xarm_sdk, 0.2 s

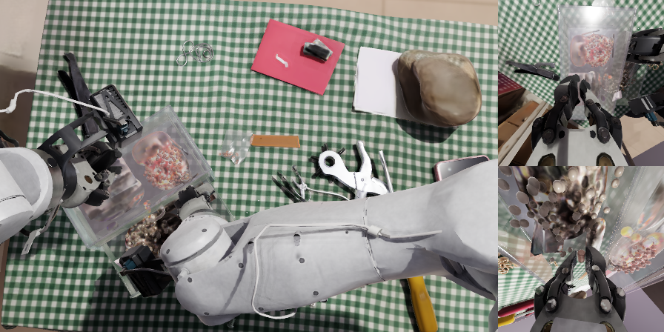R 309 66 21, 37 15 -92, 73 56 39, 15. L 342 186 104, 28 -32 -90, -76 -65 -1, 0. Camera 215 -13 941, 17 1 -99, 7 -100 0
right.set_servo_cartesian([309.4, 65.9, 21.2, 156.9, 5.5, 125.0])
right.set_gripper_position(109)
left.set_servo_cartesian([342.4, 185.6, 104.1, -179.6, -25.5, -49.8])
left.set_gripper_position(0)

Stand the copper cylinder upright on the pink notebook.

right.set_servo_cartesian([305.7, 62.6, 19.2, 160.0, 5.6, 125.4])
right.set_gripper_position(107)
left.set_servo_cartesian([339.5, 186.5, 101.2, -179.9, -24.9, -49.8])
